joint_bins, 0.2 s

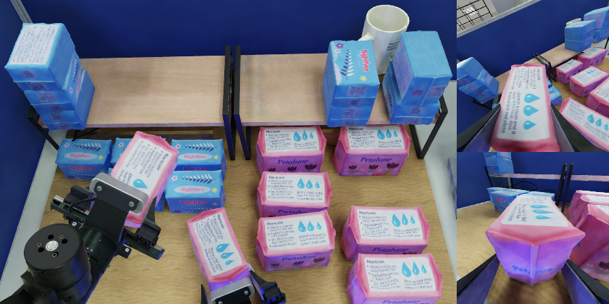R joints 73 123 38 70 48 8, 245 58 47, 89 40 -21, 42 -91 4, 88. L joints -28 45 41 -8 -15 19, 309 195 278, 94 -23 -26, -31 -89 -33, 70. Camera 5 -5 859, 54 8 -83, 5 -100 -6

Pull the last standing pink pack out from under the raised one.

128 127 128 126 129 129 255 145 94 110 108 137 190 84
